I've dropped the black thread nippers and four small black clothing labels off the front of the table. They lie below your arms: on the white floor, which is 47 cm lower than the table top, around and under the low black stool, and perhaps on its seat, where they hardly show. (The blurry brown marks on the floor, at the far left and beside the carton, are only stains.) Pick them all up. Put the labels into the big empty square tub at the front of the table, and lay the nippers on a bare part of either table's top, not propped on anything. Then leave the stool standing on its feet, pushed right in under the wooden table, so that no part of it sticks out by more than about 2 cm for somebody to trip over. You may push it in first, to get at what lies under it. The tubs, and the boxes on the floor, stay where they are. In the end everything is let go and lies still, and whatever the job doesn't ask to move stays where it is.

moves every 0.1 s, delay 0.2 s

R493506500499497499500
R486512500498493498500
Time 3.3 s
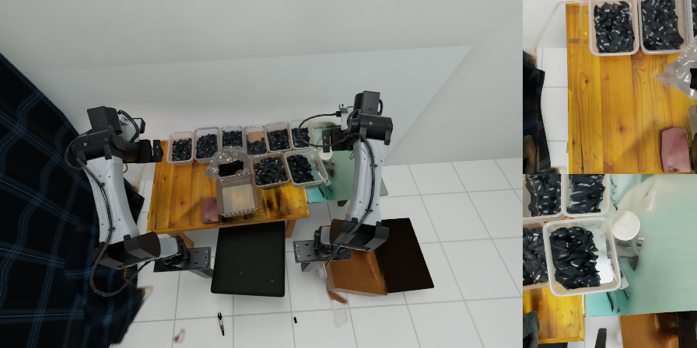C561 R562661368498587550600499506098 L400657357493587549599503509098

R473525501496487496500
R466532502497483494500
R456540504498477491500
R452542505500474489500
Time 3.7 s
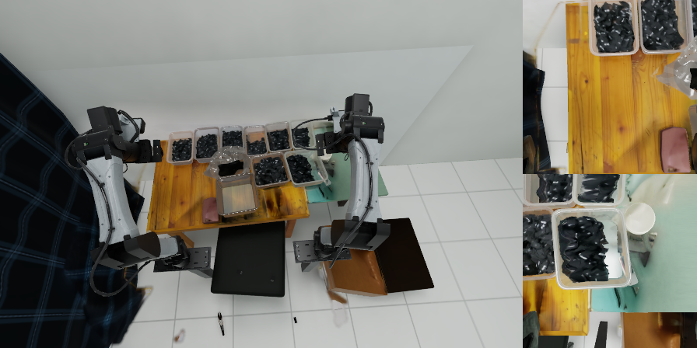C561 R554669368493590542598499518098 L400657357493587549599503509098

R449543503502472489500
R449543502502471489500
R450541495502470489500
R450538490502469490500
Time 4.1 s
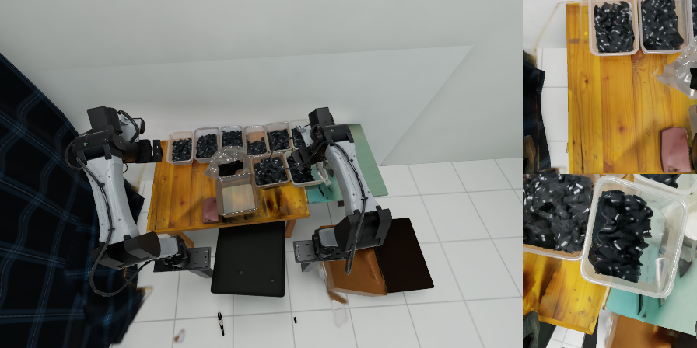C561 R536686367489594532587494548098 L400657357493587549599503509098

R453535479500467490491
R457532470499466489491
R463525461498465489486
R467522454497465489491
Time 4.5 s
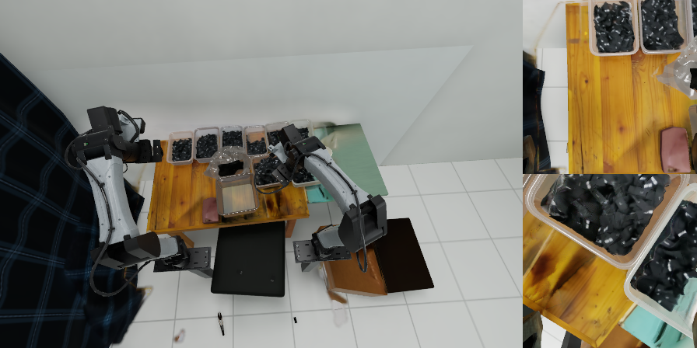C561 R518699360487596525563488576090 L400657357493587549599503509098

R475519447495465489487
R481518442494465489491
R489519438493465487486
R495519435493464487490
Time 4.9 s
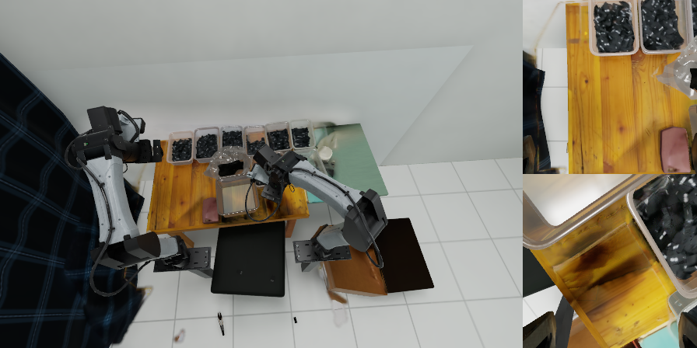C561 R504705341487598515523488597070 L400657357493587549599503509098

R501524435493464486486
R505528436493464485491
R507538443494466486489
R505546449495466487493
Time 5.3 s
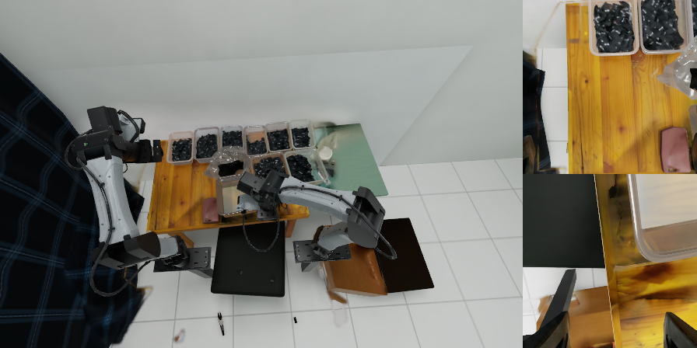C561 R499711323491599507487492599055 L400657357493587549599503509098

R502559459497468491500
R496565464498468495500
R495567469498471499500
R493565472498472502500
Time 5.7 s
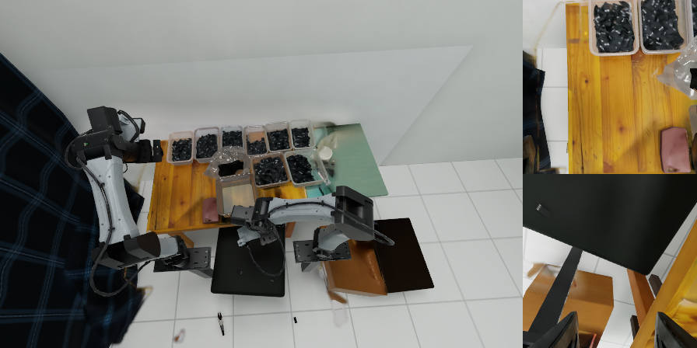C561 R501732307505600503450500587048 L400657357493587549599503509098

R494561474498474505500
R496558473498474506500
R500554468497472506500
R502552464496470506500
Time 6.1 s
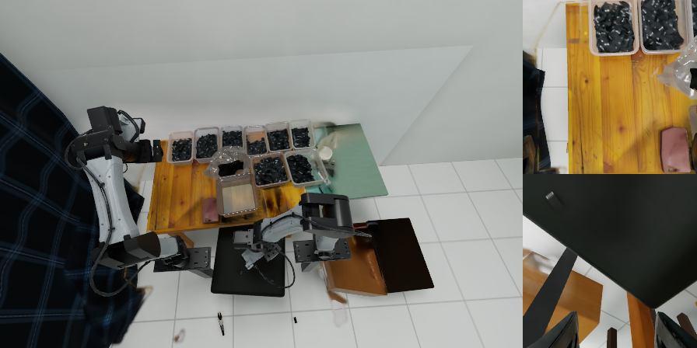C561 R502750300506600503431502572048 L400657357493587549599503509098

R506550458494468506500
R508549452492467505500
R506541458492473505500
R502535466492479504500
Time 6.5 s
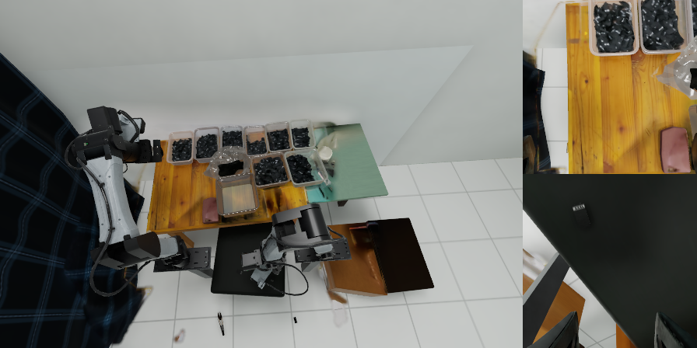C561 R507769286504600502409503542048 L400657357493587549599503509098

R499525478493488504500
R500519486495493502500
R501513492496496501500
R503510494497497500500
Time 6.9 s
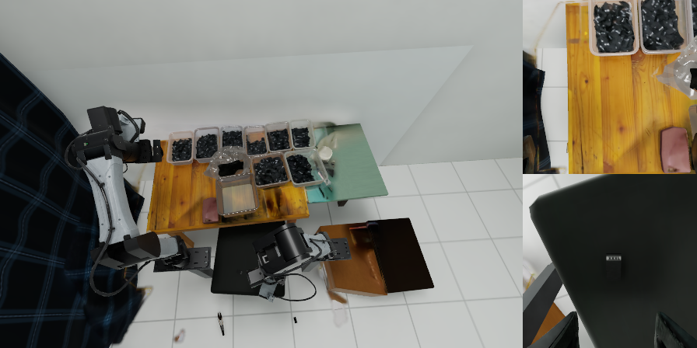C561 R506777280500600498405501530048 L400657357493587549599503509098

R504506497498497499500
R506504498499498498500
R508502499499498497500
R509502499499498496500
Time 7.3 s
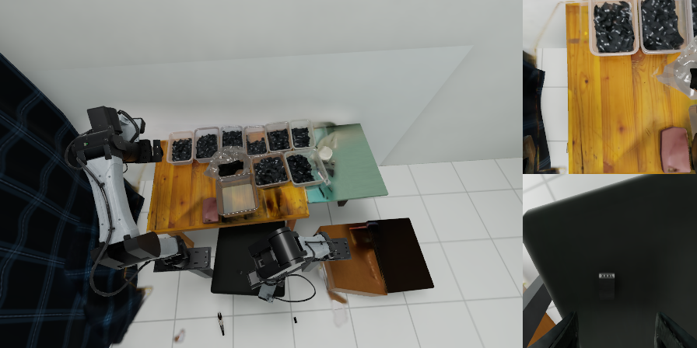C561 R505779279497600496404498529048 L400657357493587549599503509098

R510502500499498496500
R510502500500498496500
R510502501500498496500
R508502501500499497500
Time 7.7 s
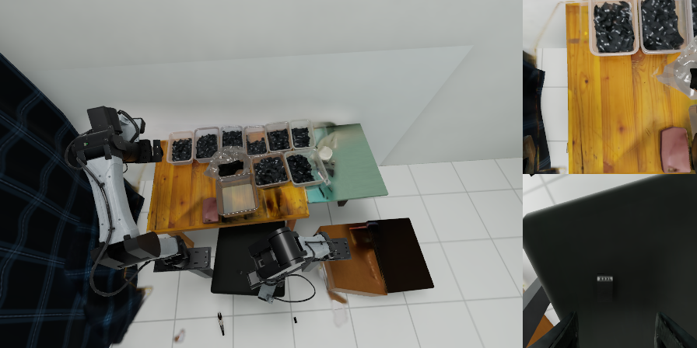C561 R505779278497600496404499529048 L400657357493587549599503509098

R507501501500499497500
R506501502
R505500502
R504500502
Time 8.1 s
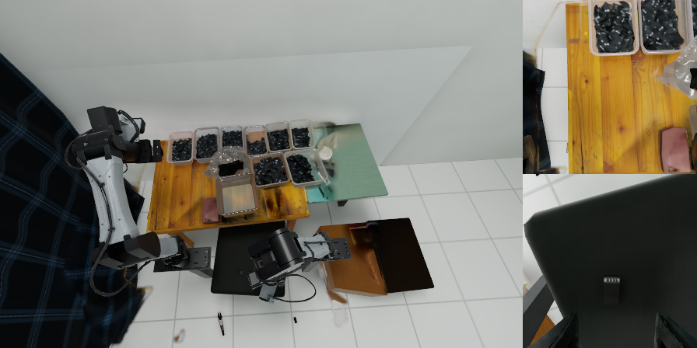C561 R506779278499600495404500527048 L400657357493587549599503509098

R503500502
R502500501
hold
hold
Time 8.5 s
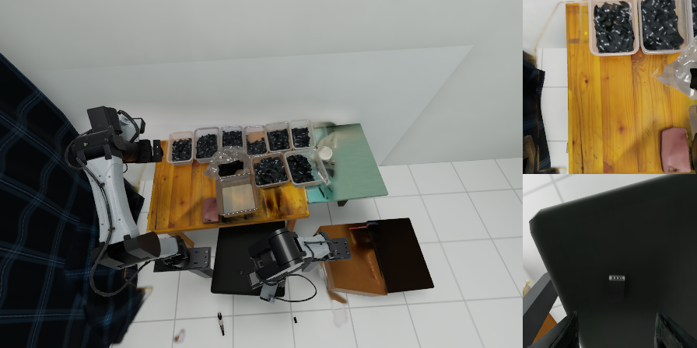C561 R507779278500600495404502527048 L400657357493587549599503509098

hold
hold
R500505500502501500500
R500510500503502500500
R499513499504503500500
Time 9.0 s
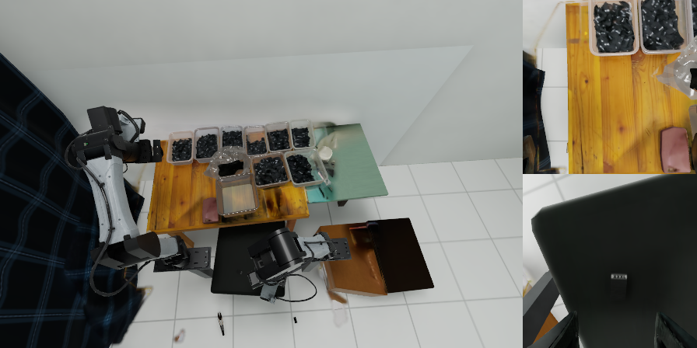C561 R508779278501600496404502527048 L400657357493587549599503509098

R493514498504505502500
R488512497504506504500
R486511498504506505500
R486509498504506505500
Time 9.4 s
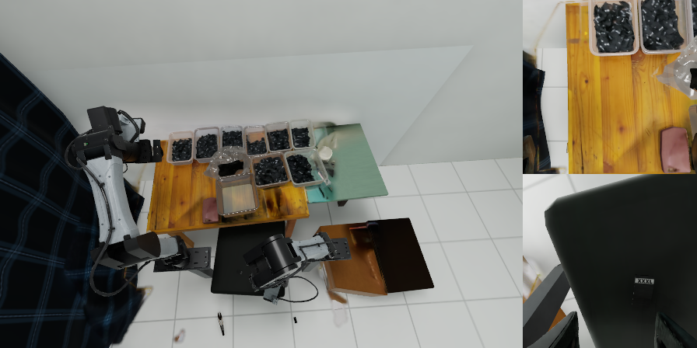C561 R511784278507600499404507528048 L400657357493587549599503509098

R486508499503505506500
R487508499502504506500
R488507499501503506500
R487507499501503506500
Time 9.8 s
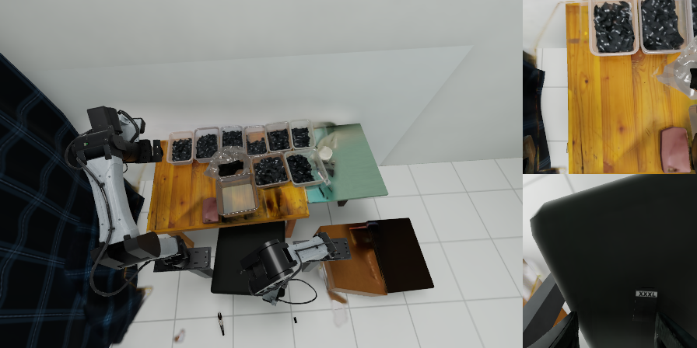C561 R512787278508600501405507530048 L400657357493587549599503509098

R486505498500503506492
R487504498500503506492
R488504498500503506489
R490504498500503505492
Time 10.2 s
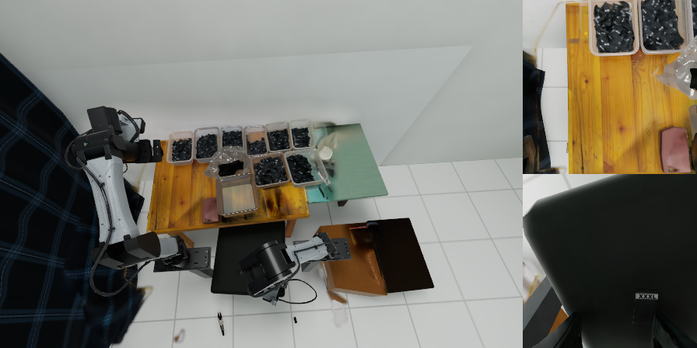C561 R511787279506600502405505530039 L400657357493587549599503509098

R491503498500503504488
R493503497499502503492
R494503497499502502488
R496503497499502502492
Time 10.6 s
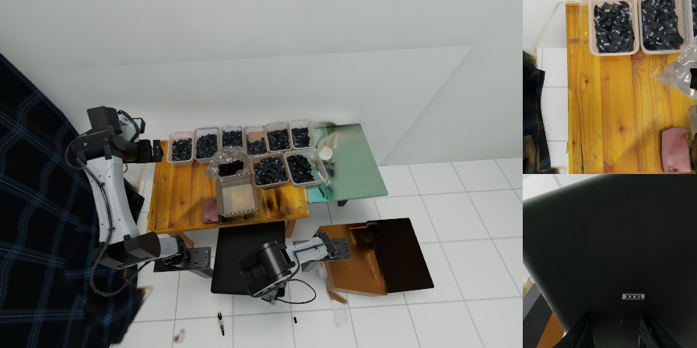C561 R509788279503600504405502531026 L400657357493587549599503509098

R497503497499502501489
R498503497499502501493
R495501496499502502492
R496501496498502501495
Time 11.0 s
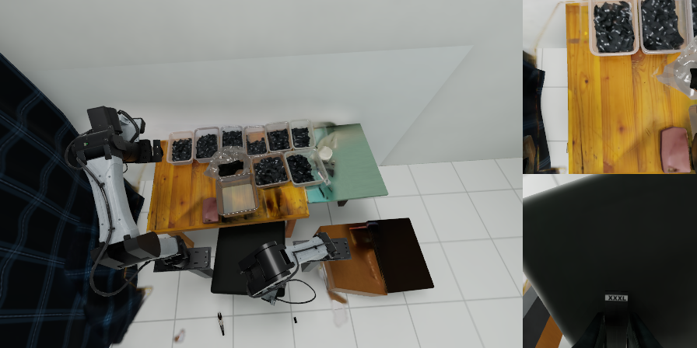C561 R509788279503600504405502531012 L400657357493587549599503509098

R497501496
R497501496
R497501496
R497501496
R497501496
R497501496498501501505
R497501496
R497501496
R497501496
R497501496
R492496494
R487491492
R486481491
R486471491
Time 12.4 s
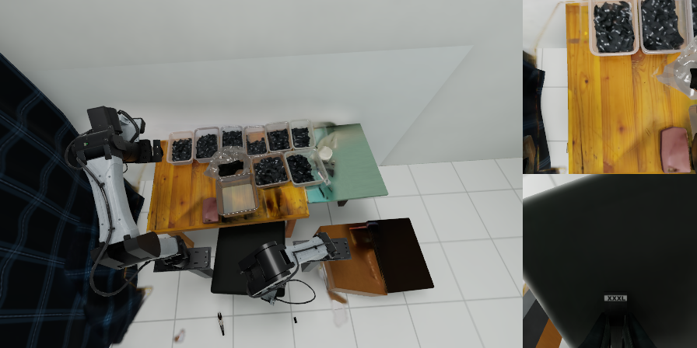C561 R509788279504600504405502532011 L400657357493587549599503509098

R486465494
R490465498500502502500
R492465507502507500500
R492462513502511499500
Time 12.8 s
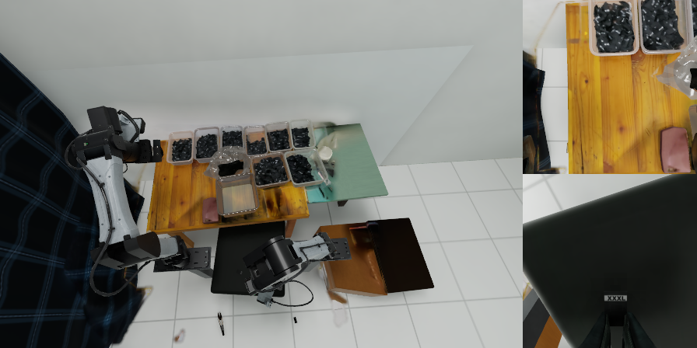C561 R504780276501600501405500532011 L400657357493587549599503509098

R480453523502521501500
R469447531502530503500
R461441536502535504500
R461439538502537505500
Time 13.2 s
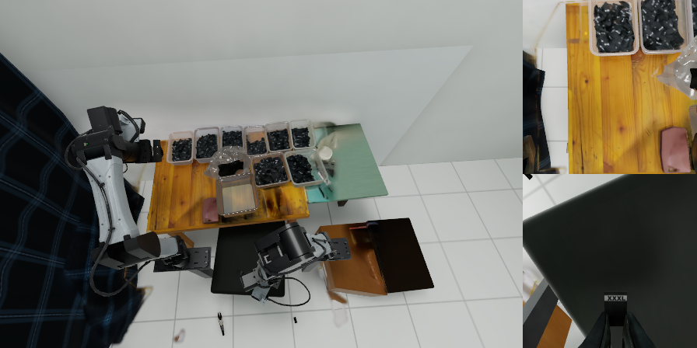C561 R499769281500600500412500548011 L400657357493587549599503509098

R466438542503538504500
R471438544503538503500
R473435545502538504500
R474432546502539506500
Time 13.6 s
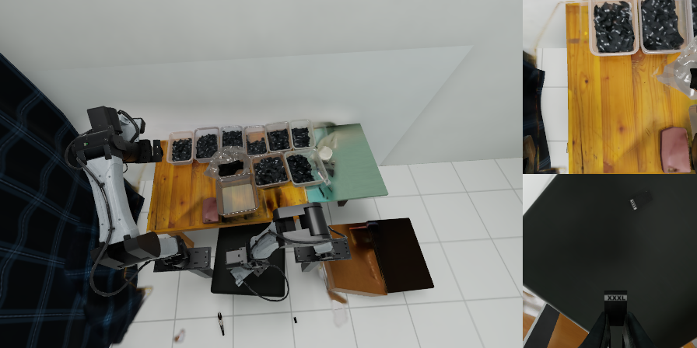C561 R483750294493600500441496581011 L400657357493587549599503509098

R477427544501538508500
R479424543501538509500
R485425543500536509500
R491427544500535509500
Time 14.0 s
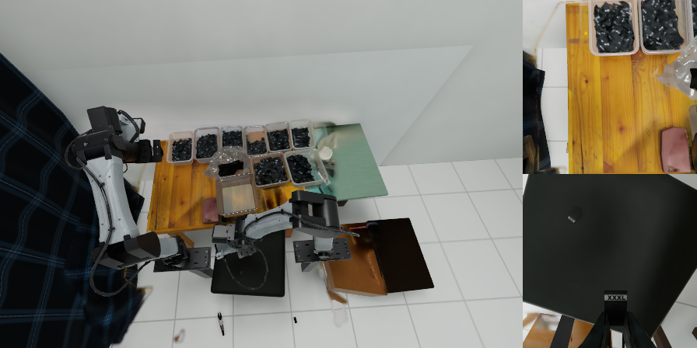C561 R474730307485599502476494597011 L400657357493587549599503509098

R500437547500533506500
R505445549500532505500
R507457551500529503500
R507465551500527502500
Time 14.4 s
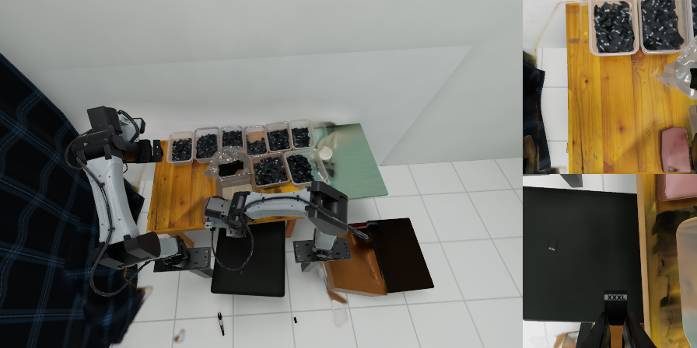C561 R471715320480598506505495600011 L400657357493587549599503509098

R501478550500525502500
R496491549499523502500
R491509548499521501500
R486518548499520502500
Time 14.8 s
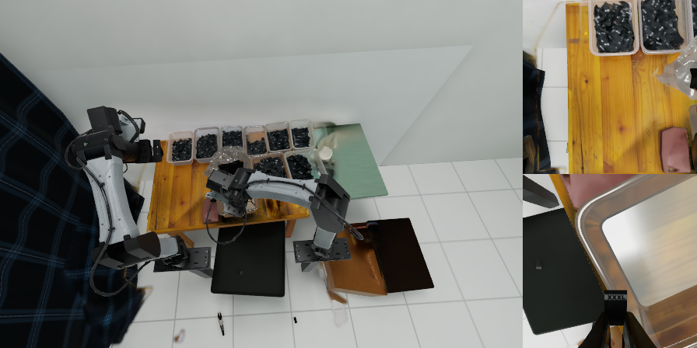C561 R472709335481598509532497595011 L400657357493587549599503509098

R481526545500517504500
R477530543502515507500
R477530536504511508500
R478528530505509509500
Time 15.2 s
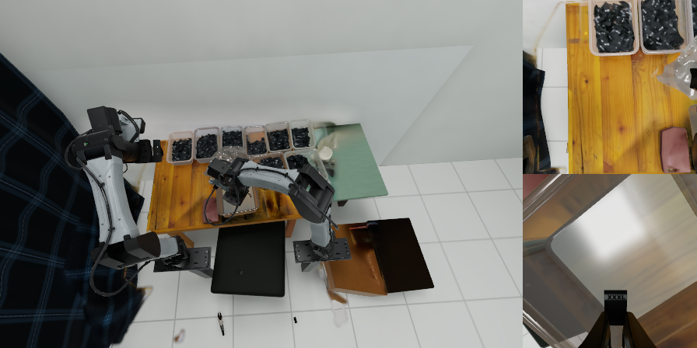C561 R472721347488599506548500587011 L400657357493587549599503509098

R484524522505506508500
R489522517504505506500
R492515514504503505500
R493509513504503505500
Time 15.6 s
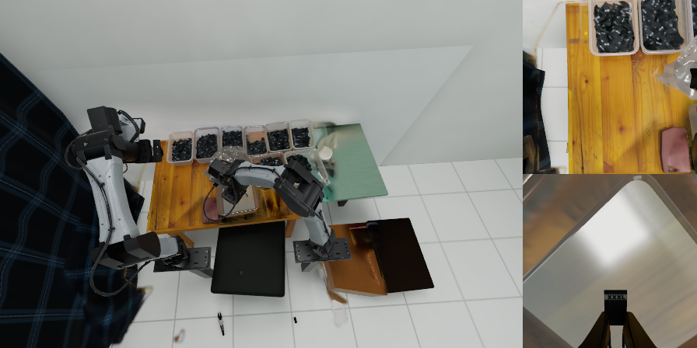C561 R468732351485599508553501585011 L400657357493587549599503509098

R495503512504502505500
R496500512504502504500
R496499511504502503523
R497498511504502503523
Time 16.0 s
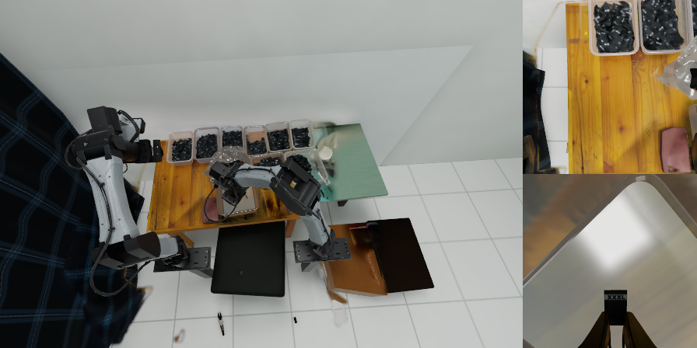C561 R468734352483598508554502584011 L400657357493587549599503509098

R498498510504502503514
R498498510504502502500
R499497509503502502500
R498497507502502502500
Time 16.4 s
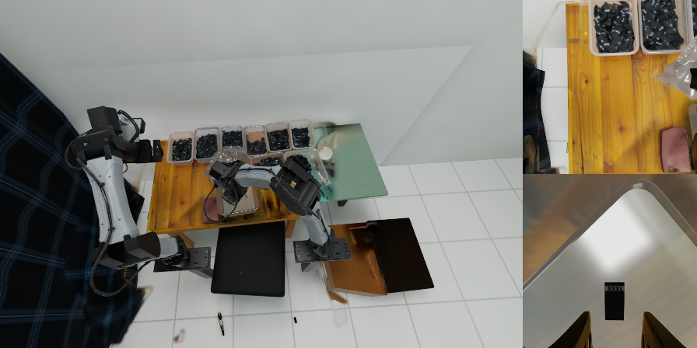C561 R467735353482598509554502584033 L400657357493587549599503509098

R499497505
R499497502
R500498501
R500498500
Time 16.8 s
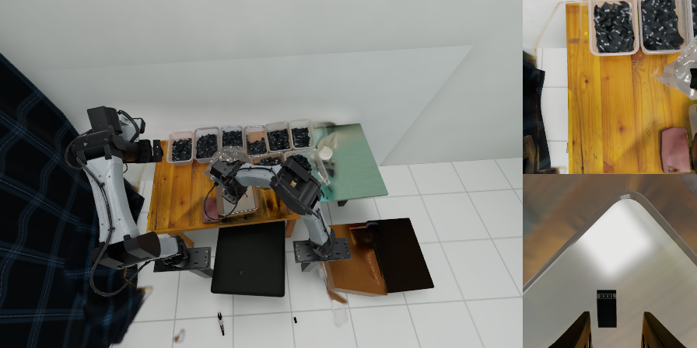C561 R467734354481598510555502583033 L400657357493587549599503509098

R501498500
R501498500
hold
R500498500
R500498500
R500498500
R500498500
R500498500
R499498500
R499498500
R499498500
R499498500
R499498500
R499498500
R500498500
R500498500
R499498500
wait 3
R500491500
R499483500
R500469498501499500500
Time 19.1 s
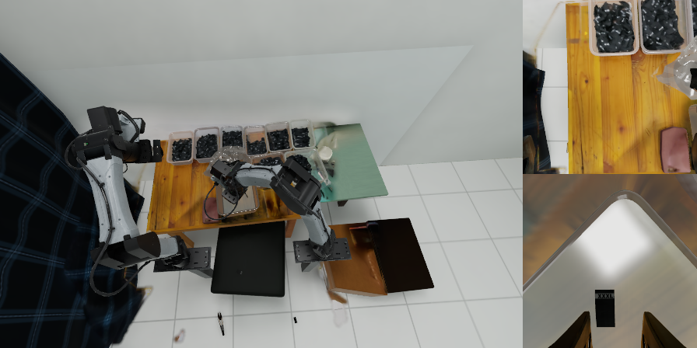C561 R467734354481597511556502583033 L400657357493587549599503509098

R501458497
R505450490502497500500
R510449481502495499500
R513458469502492498500
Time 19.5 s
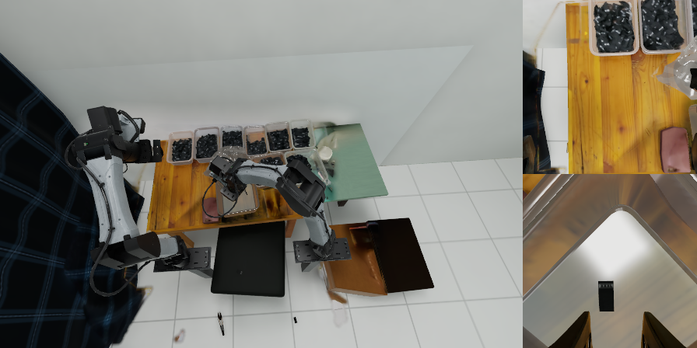C561 R466723355478596514556501583033 L400657357493587549599503509098

R513466461501490498500
R510479451501488497500
R509490443501486496500
R507505436500484495505
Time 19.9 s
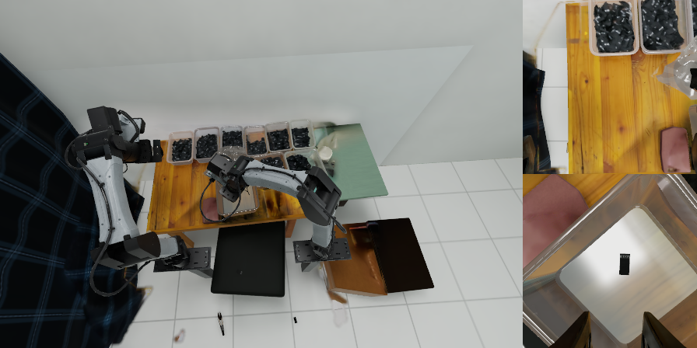C561 R467708345472595516548499588033 L400657357493587549599503509098

R505512434500484495505
R504522441500487495506
R501527448500490496500
R499537460500495497505
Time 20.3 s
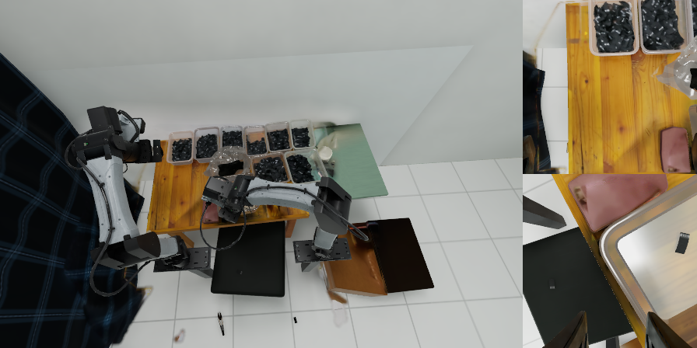C561 R468709322473596511529497596039 L400657357493587549599503509098

R496543468501498498500
R498558475501503497505
R500573480501506495500
R508585483502512493500
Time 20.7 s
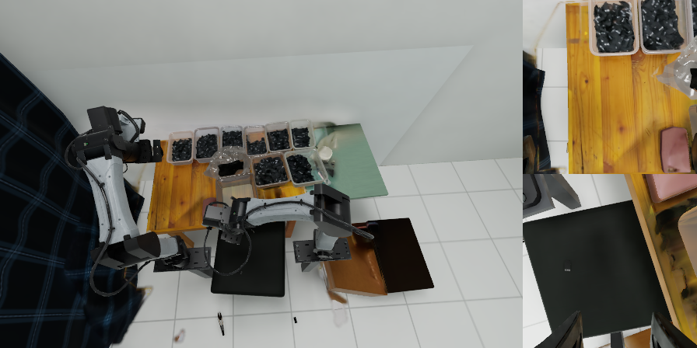C561 R469719309476597509523497597045 L400657357493587549599503509098

R513587485503517493500
R513581483503519496500
R512576481502519498500
R505567478500512502500
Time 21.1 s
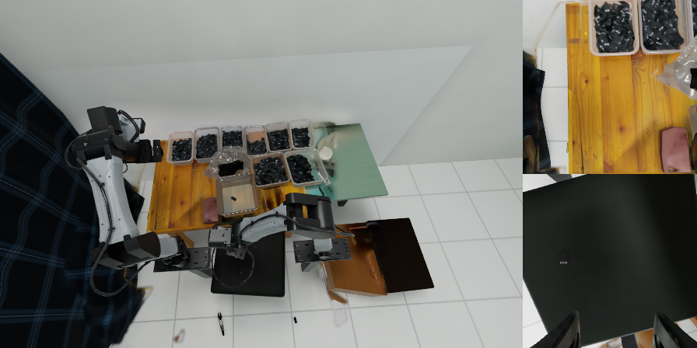C561 R475745302488599512532492594046 L400657357493587549599503509098

R499560476498506504500
R488552470497498509500
R481549465497493513500
R482543469497492512500
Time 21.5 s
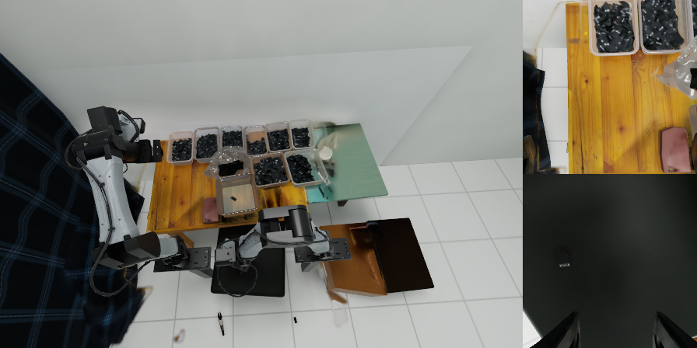C561 R475764293485598512538494592046 L400657357493587549599503509098

R486539477497494510500
R491532488498497506500
R496530493499499504500
R502526497
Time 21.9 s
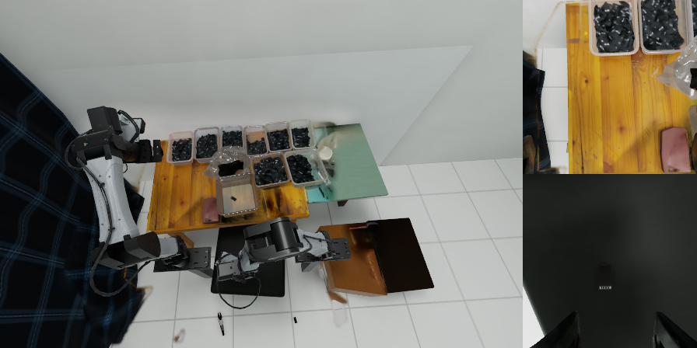C561 R470772286474596509532500595046 L400657357493587549599503509098

R504523498
R506519499
R507516500
R508515501501499497500
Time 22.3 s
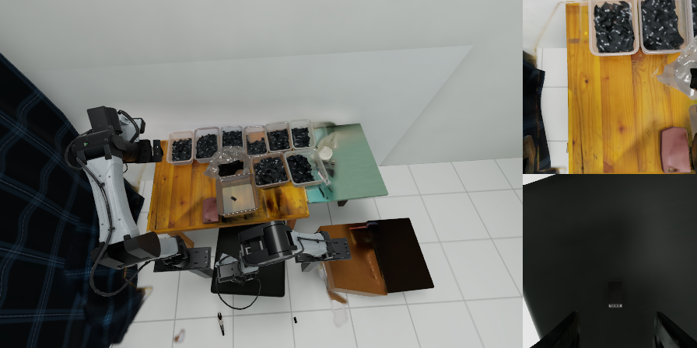C561 R468775286471595508532502595046 L400657357493587549599503509098

R509515501501499496500
R510515501501499496500
R510515501501499496500
R508513501501499497500
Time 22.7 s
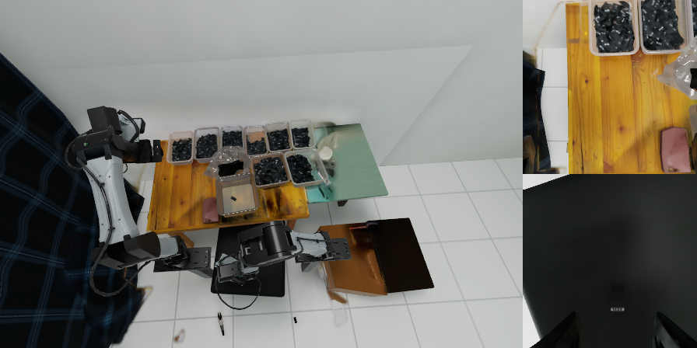C561 R468776286471595508532502595046 L400657357493587549599503509098

R504507500
R500502499
hold
hold
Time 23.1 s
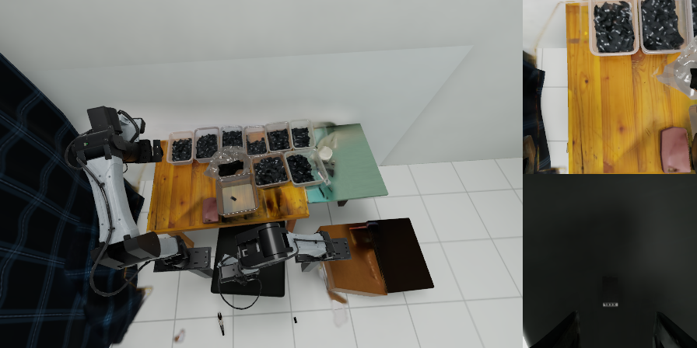C561 R470779286473596509532500595046 L400657357493587549599503509098

hold
hold
R497507500
R495513500501501501500
R494512500
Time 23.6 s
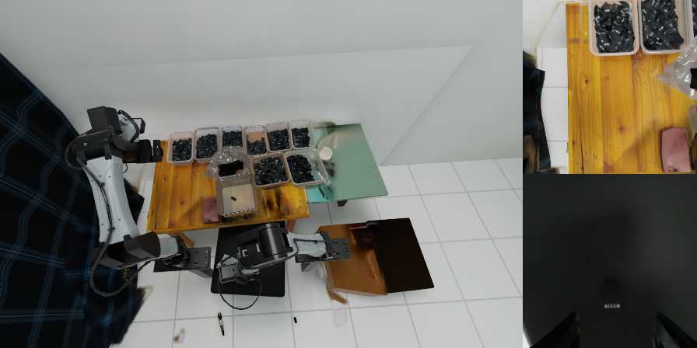C561 R470780286474596509531500595046 L400657357493587549599503509098

R494511500
R492508500501501504500
R491508500501502504500
R493507501501502503500
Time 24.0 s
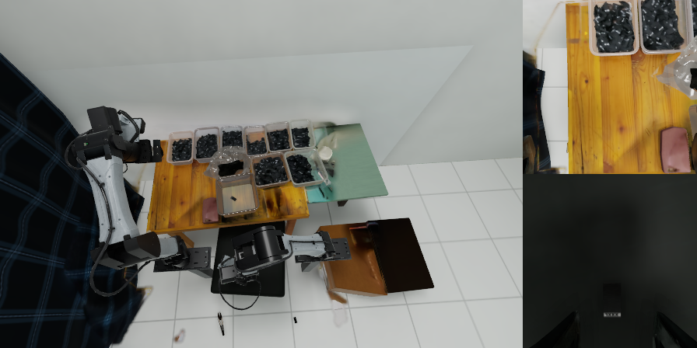C561 R470785285473596509531500595046 L400657357493587549599503509098

R494506501501502503500
R495505501500502503500
R496505501
R497505502
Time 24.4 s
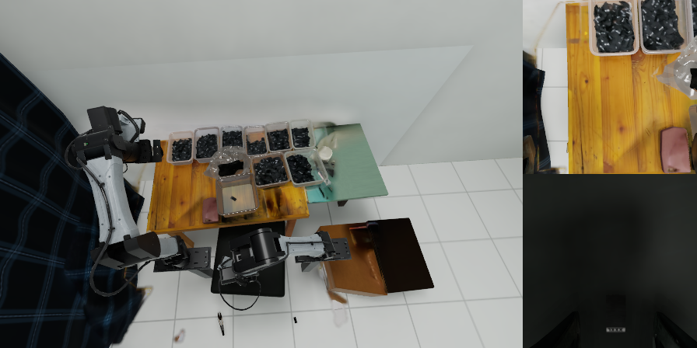C561 R469787285472596509531500595046 L400657357493587549599503509098

R497503502500502501494
R497501502500502501494
R499501502501502501489
R500501502501502500492
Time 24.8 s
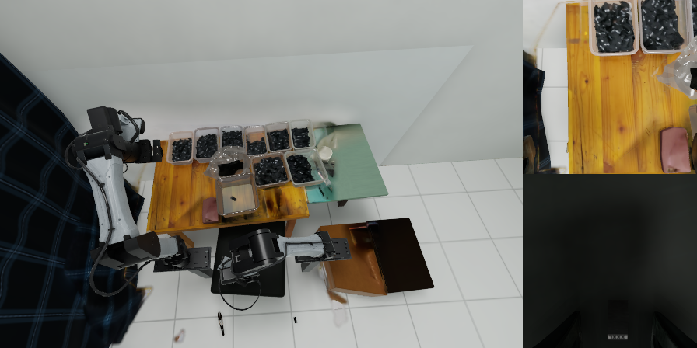C561 R469788285471595509531501595041 L400657357493587549599503509098

R500501503501502500488
R500501503501502500492
R501501503501502500488
R501501502501501499492
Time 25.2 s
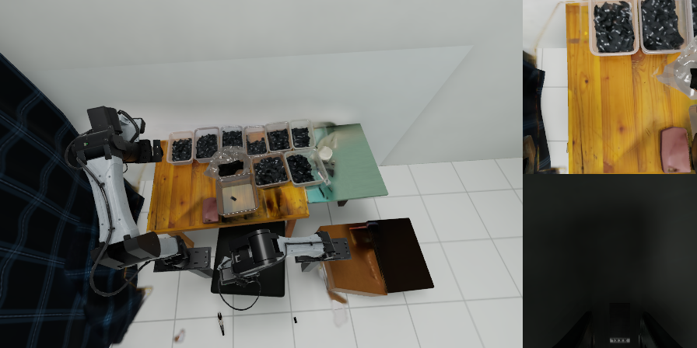C561 R468788285470595509532501595026 L400657357493587549599503509098

R502501502501501499489
R502501502501500499493
R503501502500500499492
R503502501500500499495
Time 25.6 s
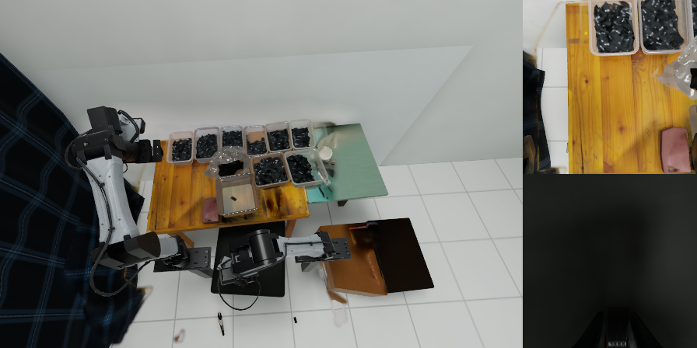C561 R468788285470595510533501595012 L400657357493587549599503509098

R504501501
R504501500
R504501501
R503501501500500499505
R503501501
R503501500
R503501500
R503501500
R503501501
R503501501
R503501501
R503501500
hold
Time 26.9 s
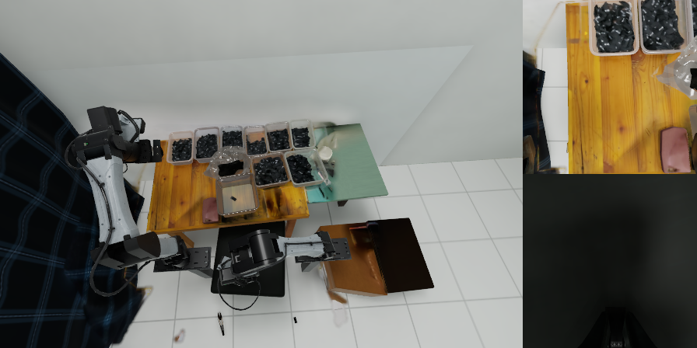C561 R468788285469595510533501595011 L400657357493587549599503509098

hold
R496496499
R491491498
R490481498
R489471497
